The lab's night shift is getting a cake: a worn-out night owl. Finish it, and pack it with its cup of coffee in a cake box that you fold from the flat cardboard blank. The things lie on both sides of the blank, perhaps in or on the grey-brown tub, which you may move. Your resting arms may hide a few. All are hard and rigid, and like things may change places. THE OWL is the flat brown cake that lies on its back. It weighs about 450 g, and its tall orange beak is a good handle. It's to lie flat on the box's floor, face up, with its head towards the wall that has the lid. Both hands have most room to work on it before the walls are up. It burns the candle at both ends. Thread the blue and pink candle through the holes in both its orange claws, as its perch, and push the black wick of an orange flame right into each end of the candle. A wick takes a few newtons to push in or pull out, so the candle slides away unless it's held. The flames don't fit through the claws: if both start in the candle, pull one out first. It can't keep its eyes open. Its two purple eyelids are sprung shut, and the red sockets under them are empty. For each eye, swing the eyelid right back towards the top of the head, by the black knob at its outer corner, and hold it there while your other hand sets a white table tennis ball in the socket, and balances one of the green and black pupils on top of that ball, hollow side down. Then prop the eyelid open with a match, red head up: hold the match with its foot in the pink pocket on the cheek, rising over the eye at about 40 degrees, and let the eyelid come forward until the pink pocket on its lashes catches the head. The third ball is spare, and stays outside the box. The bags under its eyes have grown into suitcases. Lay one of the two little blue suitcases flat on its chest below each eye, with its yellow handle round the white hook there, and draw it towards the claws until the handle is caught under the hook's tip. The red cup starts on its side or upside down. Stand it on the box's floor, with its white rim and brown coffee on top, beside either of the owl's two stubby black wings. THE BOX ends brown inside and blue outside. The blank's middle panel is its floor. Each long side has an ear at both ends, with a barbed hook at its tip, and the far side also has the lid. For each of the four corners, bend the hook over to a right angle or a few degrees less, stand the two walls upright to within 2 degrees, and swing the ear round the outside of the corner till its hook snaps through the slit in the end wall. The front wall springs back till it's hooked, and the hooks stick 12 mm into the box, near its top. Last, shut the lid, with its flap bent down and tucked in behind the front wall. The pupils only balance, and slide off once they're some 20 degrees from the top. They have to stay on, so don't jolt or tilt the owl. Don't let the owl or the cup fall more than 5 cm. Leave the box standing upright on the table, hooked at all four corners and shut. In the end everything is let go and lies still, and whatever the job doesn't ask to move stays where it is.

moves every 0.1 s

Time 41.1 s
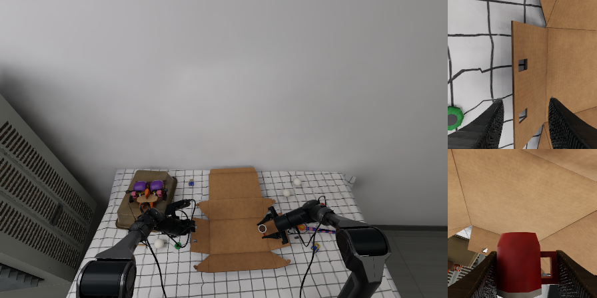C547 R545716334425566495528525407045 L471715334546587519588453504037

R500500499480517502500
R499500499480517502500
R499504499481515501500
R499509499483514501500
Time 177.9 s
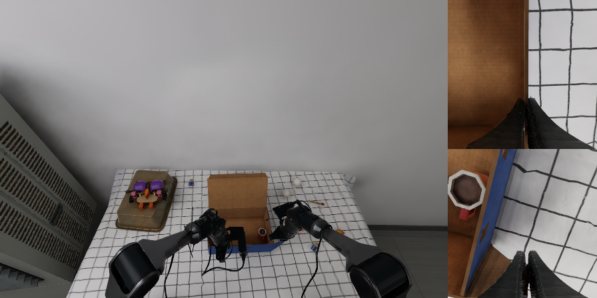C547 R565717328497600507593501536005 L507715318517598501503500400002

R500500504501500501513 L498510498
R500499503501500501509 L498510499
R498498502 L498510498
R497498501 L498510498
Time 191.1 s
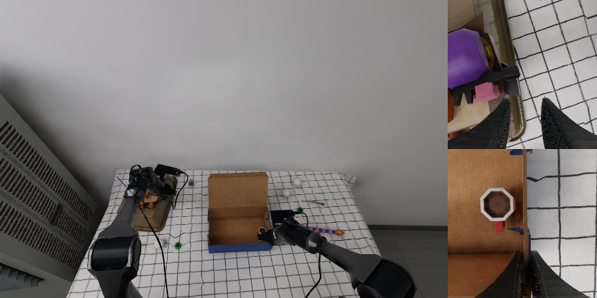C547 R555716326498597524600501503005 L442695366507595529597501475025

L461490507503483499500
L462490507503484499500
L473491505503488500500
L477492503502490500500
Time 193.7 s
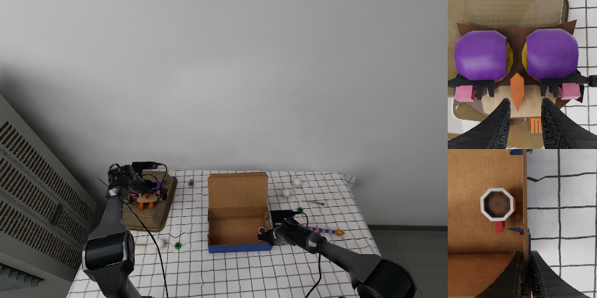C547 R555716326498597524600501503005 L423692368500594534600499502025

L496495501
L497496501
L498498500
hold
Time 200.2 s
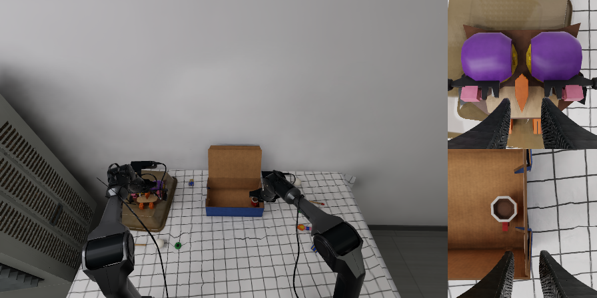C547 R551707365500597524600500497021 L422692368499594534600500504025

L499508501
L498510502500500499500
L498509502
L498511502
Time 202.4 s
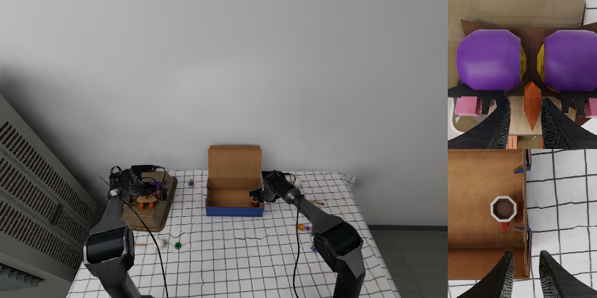C547 R551707365500597524600500497021 L420700370498594534600500506025

L504513504
L504510503
L504508503
L503508503
L503508502
L503508502
L503507503
L503508502
L503508502
L503507503
L503507503
L503508502
L503508502
L503507503
L503507502
L503508502
L503508502
L503507503
L503508502
L503507502
L503508502
L503508502
L503507502
L503507502
L503508502
L503508503
L503508502
L503507502
L503507502
R510503499500507501509 L502502501
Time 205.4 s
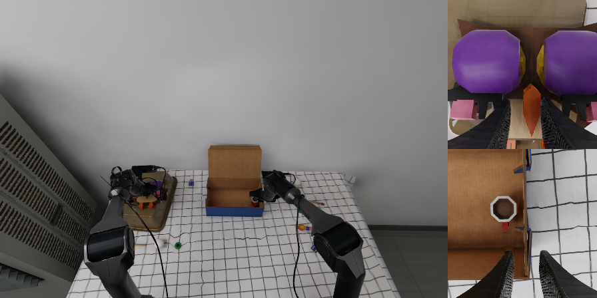C547 R551706365500597524600500497023 L420701371499594534600499506025

R520506498499515501509 L501497499
R526508497498521502500 L501493497
R527510496497524502500 L502490496
R526510495498524502500 L503486497
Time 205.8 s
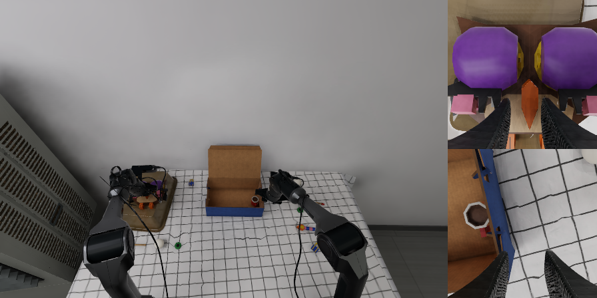C547 R558708364503598521597502476030 L421699370499594533600499505025

R526510494498523501500 L502486497501502500500
R526511493498523501500 L502490498
R526510493498523501500 L501495499
R526510492498524501500 L501498500
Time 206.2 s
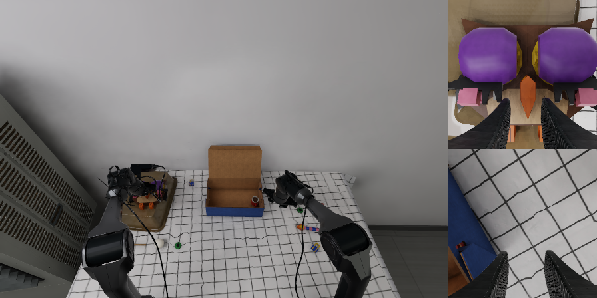C547 R566710362506598517588503452030 L421696369499594534600499505025

R526510492498524501500
R526510491499524500500
R525510491499523500500
R525509490499523500500
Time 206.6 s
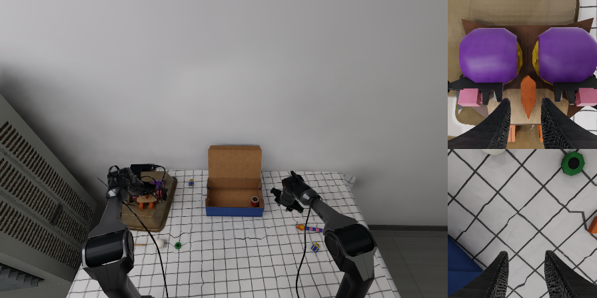C547 R574713359509599513572503430030 L421696369499594534600499504025

R524509490499523500500
R524509490499524500500
R524510489499524500500
R524510488499524499500
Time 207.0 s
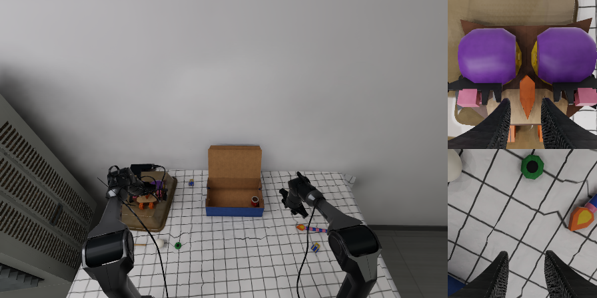C547 R581714355511599509551502414030 L421696369500594534600499503025

R524510487499523499500
R523509486499523499500
R523509486499523499500
R522509486499524499500
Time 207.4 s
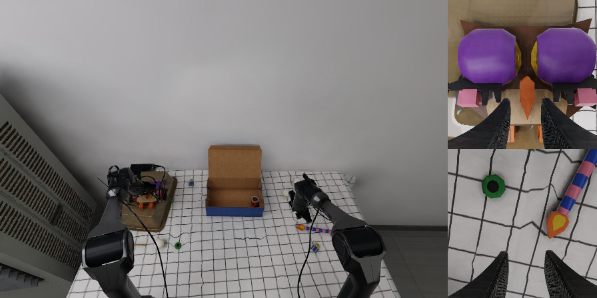C547 R588716351513599505527501404030 L421696369500594534600499503025

R521509485499524499500
R515507489500516498500
R513506489500514498500
R513506490500513498500
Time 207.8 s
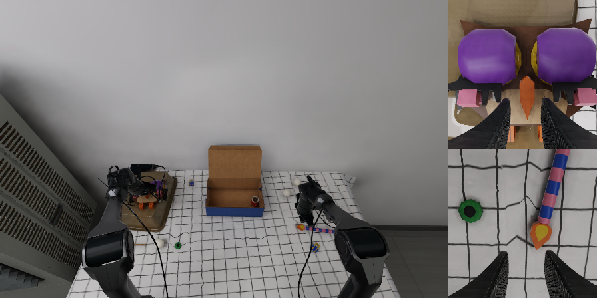C547 R593718348515599502508500400030 L421696369500594534600499503025

R513507489500514499500
R510506492500510499500
R508505493499508499500
R508505493499508499500
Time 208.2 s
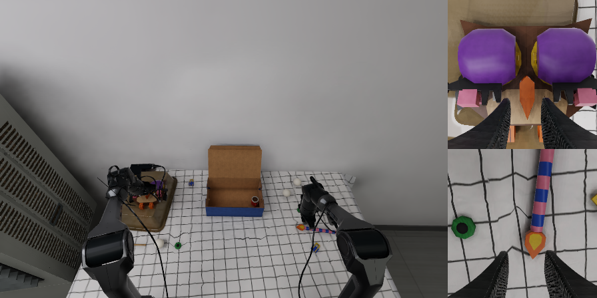C547 R595718347515599501497501400030 L421696369500594534600499503025

R509505491499509498500
R509506490499510498500
R509506490499510498500
R508505492499507499500
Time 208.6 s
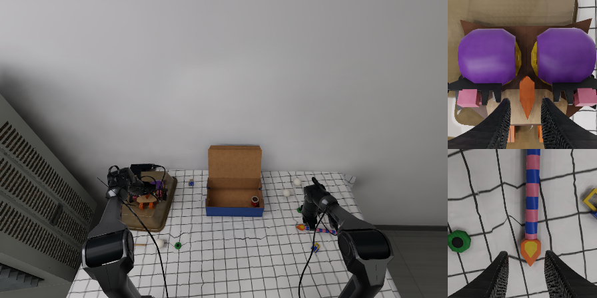C547 R597719345516599499487501401030 L421696369500594534600499503025

R506504494499504499500
R504504495
R502504495
R502504495
R502504496
R502504496
R502504496
R502504496
R502504496
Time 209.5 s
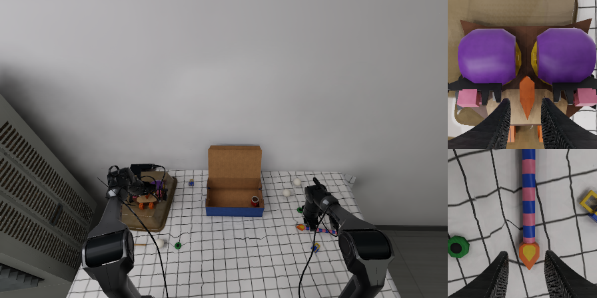C547 R598719344516599498485501401030 L421696369500594534600499503025

R502504496
R501503497
R501502499
hold
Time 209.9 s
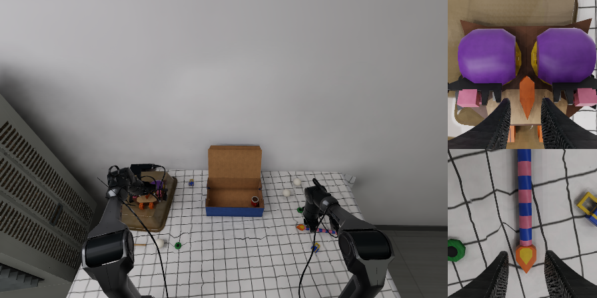C547 R599720343517599498484500401030 L421696369500594534600499503025

hold
L500503500
L500506501500499499500
L500505501
L500505501
L499505501
L499505501
L500508502
L501510503
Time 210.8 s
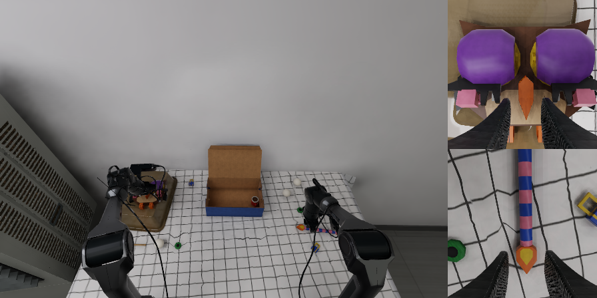C547 R599720343517599498484500401030 L421696369500594535600499504025

L501512504
L501515504
L500517503
L500517503
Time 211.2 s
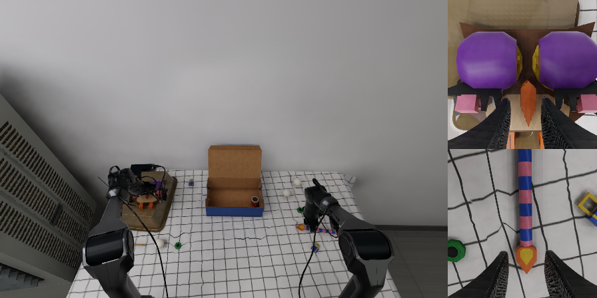C547 R599720343517599498484500401030 L421698370500594535600499504025

L501517503
L501517504
L501516503
L502513502
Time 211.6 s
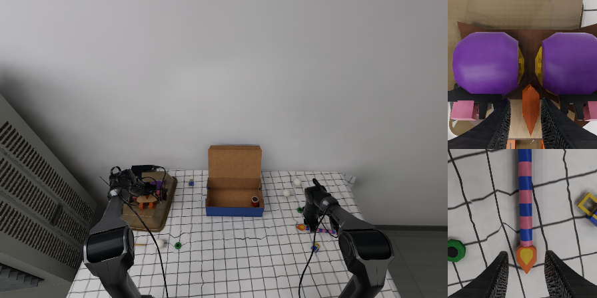C547 R599720343517599498484500401030 L420700371500594535600499505025

L502511501
L503509501
L503509501
L503509501
L503509501
L503509501
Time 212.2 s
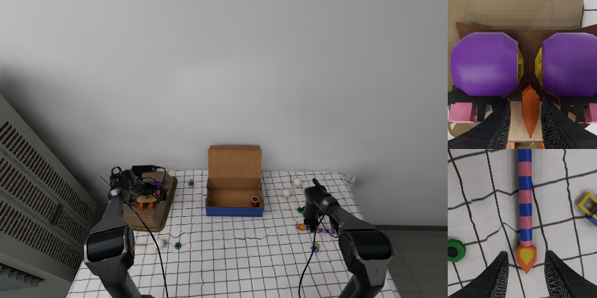C547 R599720343517599498484500401030 L420701371500594535600499505025

L502508500
L501505500
hold
hold
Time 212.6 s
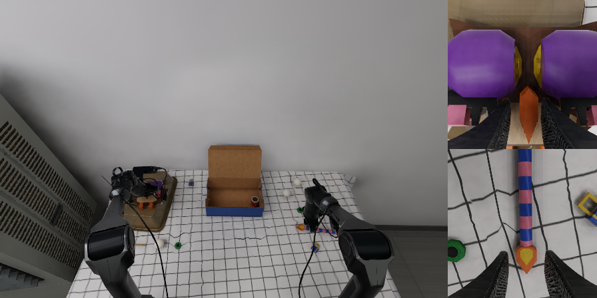C547 R599720343517599498484500401030 L421703371500594534600498505025

hold
R503511499 L500500500500501500475
R506519498 L500500500500501500475
R508524498 L500500500500501500487
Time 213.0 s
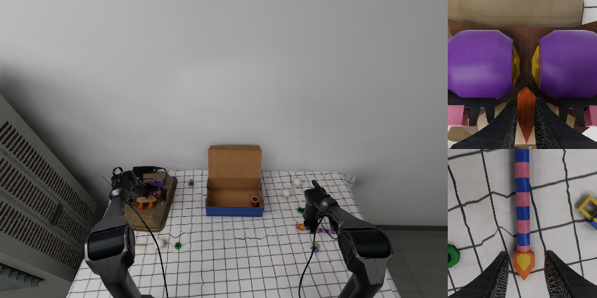C547 R599723343517599497484500401030 L421703371500594534600498504014

R506518500 L500500500500500500487
R505514501 L500500500500500500487
R504513500
R504513500
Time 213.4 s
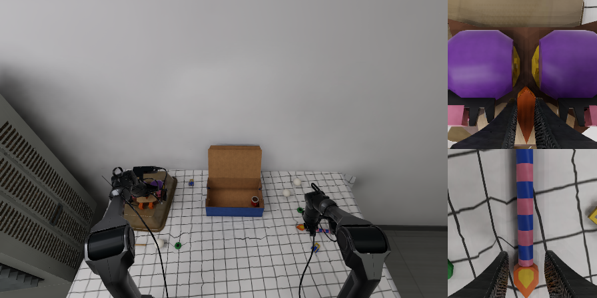C547 R601728343517599498485501401030 L421703371500594534600498504014

R503510500
R503508500
R503508500
R503509499
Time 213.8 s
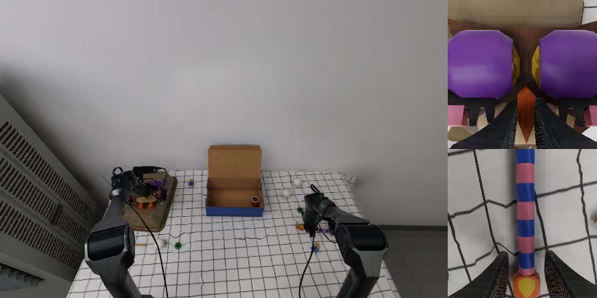C547 R601731343517599498485501401030 L421703371500594534600498504014

R503510499
R503509499
R502506500
R502503500
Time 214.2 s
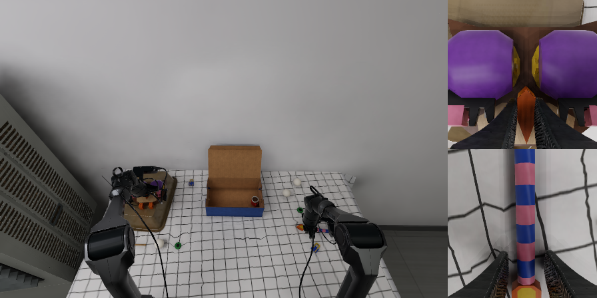C547 R602733343517599498485501401030 L421703371500594534600498504014

R502502500
R502501500
hold
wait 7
R500500500500500499470 L498485500
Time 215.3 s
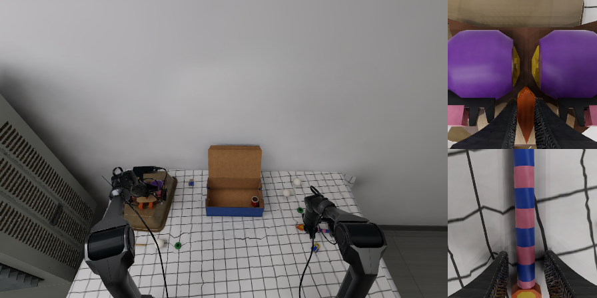C547 R602734342517599498484500401023 L421703371500594534600498504014

R500500500500500499470 L497470500501500501490
R499500500500500500484 L498471500
R499500500500500500487 L509465502503501501490
R499500500500500500487 L518458507506502502490
